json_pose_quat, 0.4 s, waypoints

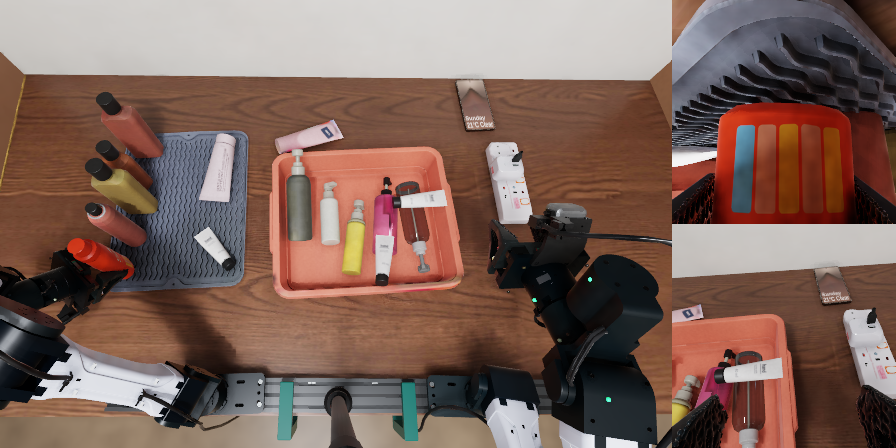R 248 -245 292, 91 7 -42, 5 -100 -5, 64. L 246 479 59, 57 -45 -69, 65 76 5, 57. Camera 53 30 802, 36 -1 -93, 1 -100 2
{"right": {"position": [0.248, -0.245, 0.292], "rotation": [0.037, -0.842, -0.008, -0.538], "gripper": 0.064}, "left": {"position": [0.246, 0.479, 0.059], "rotation": [0.375, 0.327, 0.859, -0.116], "gripper": 0.057}}

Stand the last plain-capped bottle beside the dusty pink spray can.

{"right": {"position": [0.248, -0.246, 0.292], "rotation": [0.036, -0.842, -0.008, -0.538], "gripper": 0.065}, "left": {"position": [0.241, 0.470, 0.046], "rotation": [0.370, 0.324, 0.860, -0.136], "gripper": 0.016}}
